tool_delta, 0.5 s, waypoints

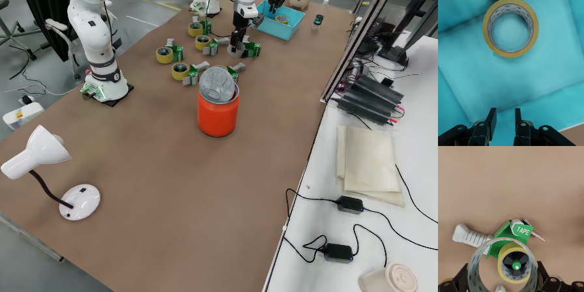R 132 669 1091, -2 100 -6, -41 -6 -91, 80. L 409 735 1667, -4 100 -7, 60 -3 -80, 28. Camera 863, 5 81 58, 100 -6 0

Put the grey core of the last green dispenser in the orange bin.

R514595476484504563477 L598474508503507488499
